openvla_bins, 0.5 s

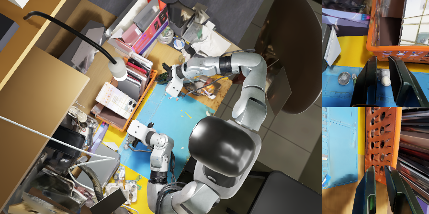R -12 -100 1132, -75 24 61, -64 -49 -59, 11. L -115 80 1091, -73 -25 63, 45 -87 18, 14. Camera 1142, 0 -20 -98

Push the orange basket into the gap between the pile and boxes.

117 126 134 135 119 132 38 121 125 140 124 126 130 47
